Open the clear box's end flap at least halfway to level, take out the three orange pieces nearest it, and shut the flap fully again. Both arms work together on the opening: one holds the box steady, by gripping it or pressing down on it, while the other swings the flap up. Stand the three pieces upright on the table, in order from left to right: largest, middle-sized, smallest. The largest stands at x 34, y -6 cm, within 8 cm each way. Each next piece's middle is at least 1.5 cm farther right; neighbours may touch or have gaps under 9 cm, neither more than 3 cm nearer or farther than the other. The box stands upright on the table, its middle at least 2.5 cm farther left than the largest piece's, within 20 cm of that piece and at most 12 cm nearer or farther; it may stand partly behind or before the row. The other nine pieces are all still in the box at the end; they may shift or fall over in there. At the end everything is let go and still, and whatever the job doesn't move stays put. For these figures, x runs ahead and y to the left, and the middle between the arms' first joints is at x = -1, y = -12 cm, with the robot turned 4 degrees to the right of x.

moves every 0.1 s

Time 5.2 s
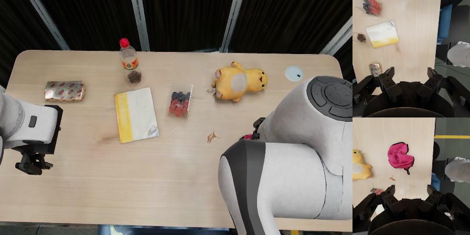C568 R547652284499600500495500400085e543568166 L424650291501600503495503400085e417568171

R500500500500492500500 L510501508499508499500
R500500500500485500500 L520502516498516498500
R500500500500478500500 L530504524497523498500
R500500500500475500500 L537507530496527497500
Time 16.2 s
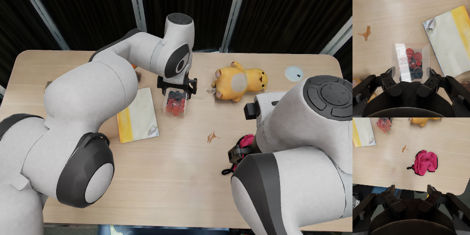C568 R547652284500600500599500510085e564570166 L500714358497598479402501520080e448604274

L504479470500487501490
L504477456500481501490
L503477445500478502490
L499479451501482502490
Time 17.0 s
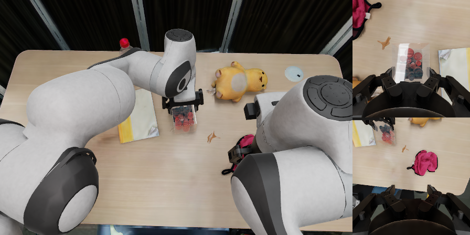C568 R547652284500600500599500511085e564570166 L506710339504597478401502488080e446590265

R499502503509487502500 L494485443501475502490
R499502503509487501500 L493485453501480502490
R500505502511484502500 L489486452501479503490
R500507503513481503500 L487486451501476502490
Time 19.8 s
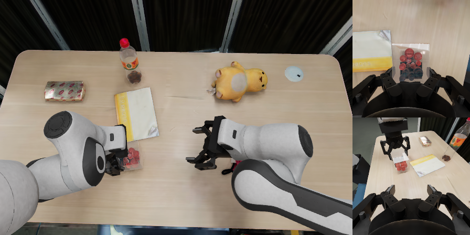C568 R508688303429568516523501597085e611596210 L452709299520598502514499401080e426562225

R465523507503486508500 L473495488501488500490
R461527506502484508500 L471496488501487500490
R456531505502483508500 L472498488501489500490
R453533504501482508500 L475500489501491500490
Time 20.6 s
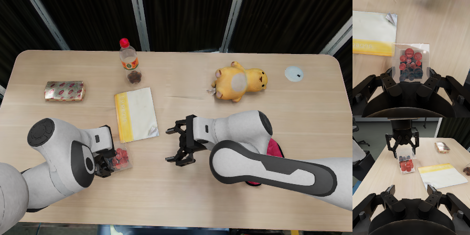C568 R489703306421561498498501600085e612613238 L443711299520598505527500404080e425562226

R459533500500489505500 L493505492
R457534499500490504500 L494505493
R462530498501492503500 L495504494
R463528497501494503500e484535533 L496503495
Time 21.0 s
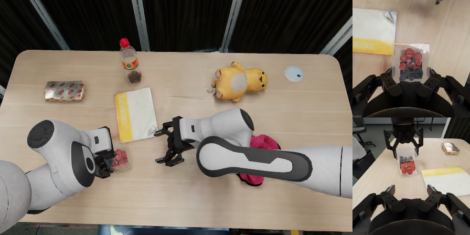C568 R479710306420559491490502600085e608621248 L442713298520598505527500404080e425562227

R467526496501496502500e485531528 L497503496
R470524496501498502500 L497502497
R473521496 L498502498
R476518495 L498501497
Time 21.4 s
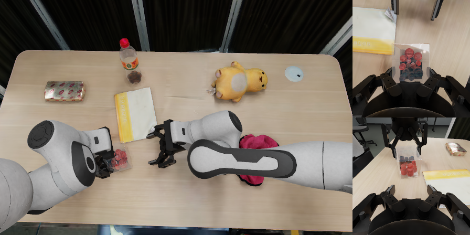C568 R472715306419558490488500599085e604626254 L442714299520598505527500404080e425563228

R479515495 L498501497
R481514495 L498501496
R483513495 L498501496
R484513494 L498501496
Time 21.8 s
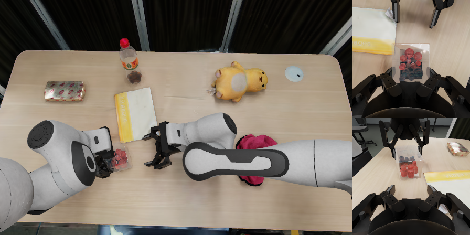C568 R469717305419558490488500599085e602627257 L442714299520598506528500404080e425563228

R484513494 L498500496
R484513494 L498500496
R486511495 L498500496
R488510496 L498500496
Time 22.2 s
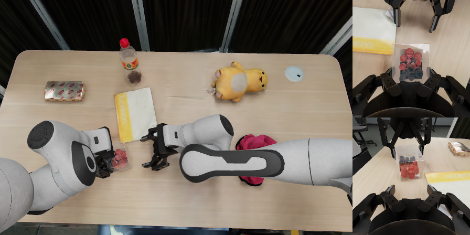C568 R467718304419558490488500599085e601628258 L442714299520598506528500404080e425563228

R490509497 L498500496
R491508497 L498500496
R492507497 L498500496
R494505498 L499500496
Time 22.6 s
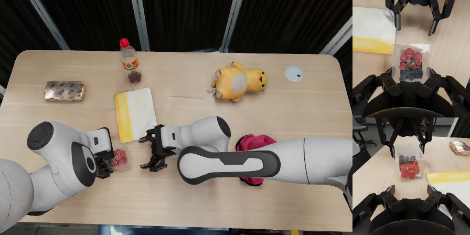C568 R465720303419558490488500599085e600629260 L441714298520598506528501404080e425563228

R497502499 L499500496
L500500497
R502499501 L501500498
R502499501
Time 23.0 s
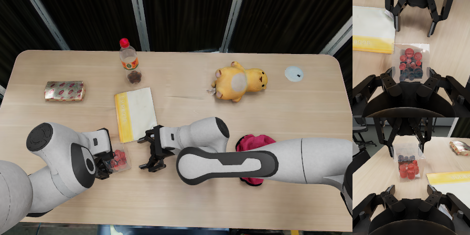C568 R464721304419557490488500599085e599631261 L441714298519598506528501404080e425562227

R502499500
R502499499
R501499499
R501499499
R501499499
R501499499
R501499499
R489502496
R477506493
R471507492
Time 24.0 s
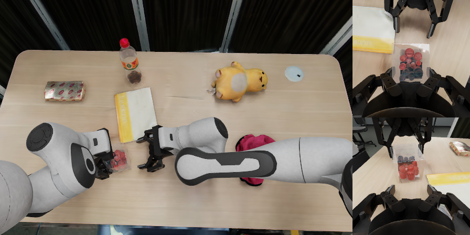C568 R462721303419557490488500599085e598631262 L441714298519598506528501404080e425562227

R470507491
R479506499
R488506508
R495505515
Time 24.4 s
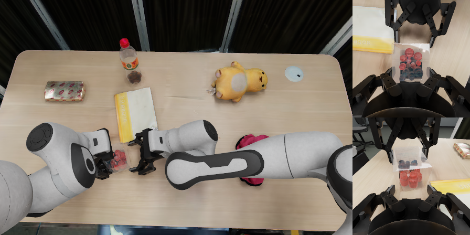C568 R456722302419557490487500599085e593631266 L441714298519598506528501404080e425562227

R496505517
R498504513
R499504512
R501504512
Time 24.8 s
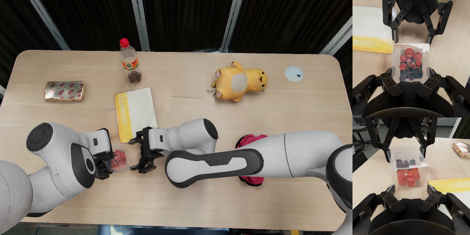C568 R456722303419558490487500599085e592631266 L441714298519598506528501404080e425562227

R502504513
R504504513
R506503514
R508503515
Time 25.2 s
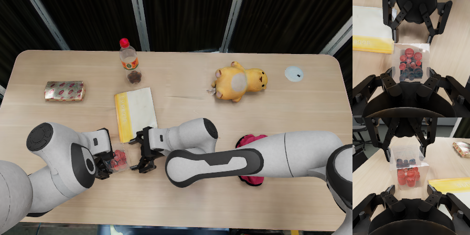C568 R456722303419558489487500599085e592631266 L441714298519598506528500404080e425562227

R511502515
R512501516
R513500517
R514498519
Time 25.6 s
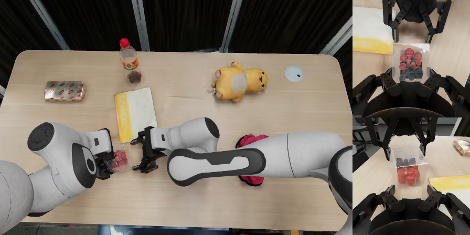C568 R458723303420558488487502599085e594631265 L442714297520598506528500404080e425562227

R515497520 L498500500
R516494520 L497500501
R516490520 L497500501
R518483521503500502500 L497500501
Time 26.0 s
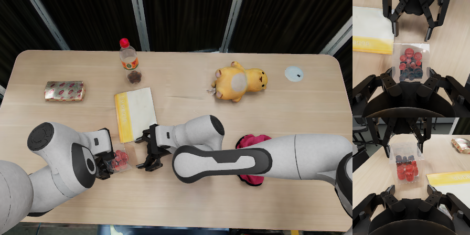C568 R462722304420559488487503599085e597631262 L442714298520598506528500404080e425562227

R520476522503500502500e520499482 L498500500
R518465521503500502500
R516456519503501502500
R507448514502501502500
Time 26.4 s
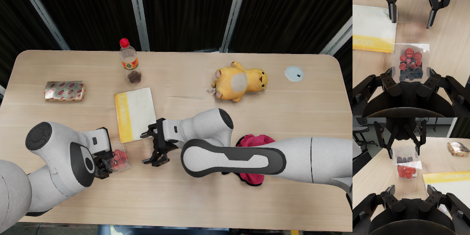C568 R468715307419558488486501599085e602629257 L440714298520598506529500404080e425562227

R498443510 L502501498
R488446505 L504501498
R481450501 L504501498
R476460497 L505501498
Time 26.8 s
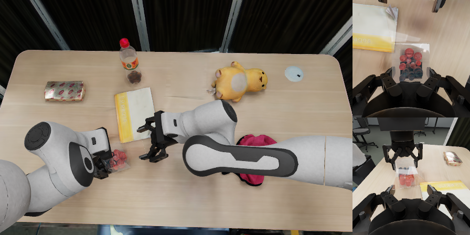C568 R466701308419557489486499599085e603624254 L440714298520598506529500404080e425562227

R476469495 L505500499
R478482490 L503500501
R480490488
R489492486 L499500502
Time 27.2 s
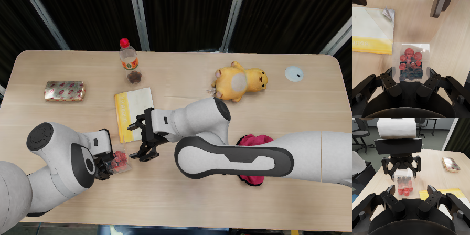C568 R460695307418557490487499599085e601620256 L441714297520598505527499404080e425562227

R498491486 L499500502
R505484490 L499500502
R510478494 L499500502
R521473499 L499500502
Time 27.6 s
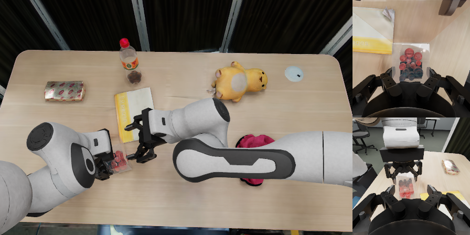C568 R459690305418556491488499599085e602618254 L441714297520598505527499404080e425562227

R529472501 L499500502
R537489503498498502500 L499500502
R541506504497496505500e532532472 L499500502
R538518503497495509500 L499500502
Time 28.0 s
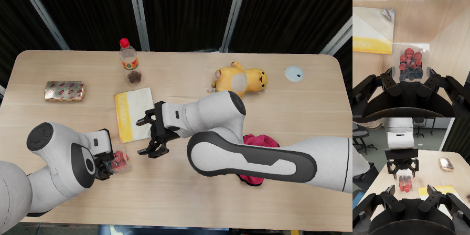C568 R470687308419557490488500599085e608619247 L441714297520598505527499404080e425562227

R522529500497493515500 L499500502
R506536498497491519500 L499500502
R494541496497490521500 L499500502
R480539493496490522460 L499500502
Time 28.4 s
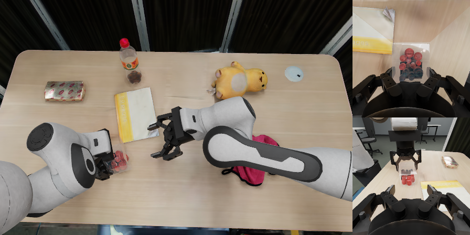C568 R476699307414548484483501598083e613633244 L441714297520598505527500404080e425562227

R473533494496491521460e491570516 L499500502
R469527495497491519460e485555519 L499500502
R472519497498493515465 L499500502
R475512499499494511475 L500500502
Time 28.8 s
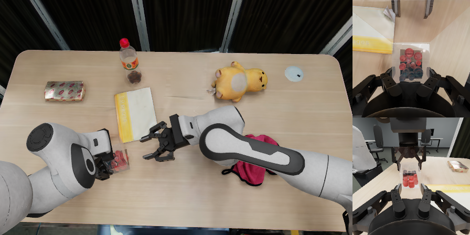C568 R469708305409534478477502597046e611648248 L441714297520598506528500404080e425562227

R478506499500495509485e485511518
R481503499500496508495e486504516
R484504498500496506500
R487505499500497505500
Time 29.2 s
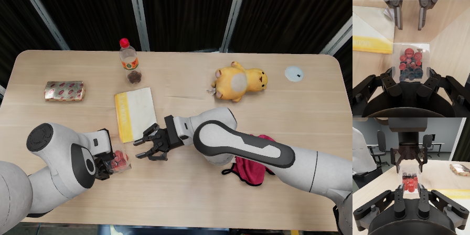C568 R464709305408529475474502597036e608651251 L441714297520598506528500404080e425562227

R488505499500498504500
R488504499500498505500e490500511
R487503499501498505500e490501511
R488503500501499505500
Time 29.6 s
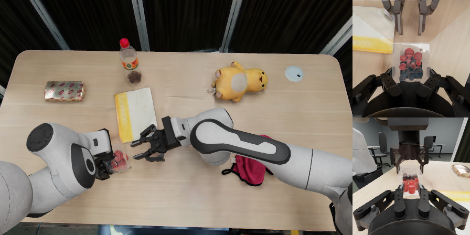C568 R462710304407526473473502596036e606651253 L441714297519598506528500404080e425562227

R491503501501499503500
R494502502501500503500
R496502503501500503500
R496502503501500503500
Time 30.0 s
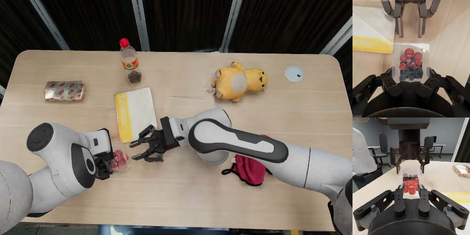C568 R461711304407526473472502596036e605651254 L441714298519598506528500404080e425562227

R496501502501500503500
R496501502
R496501501
R497500501
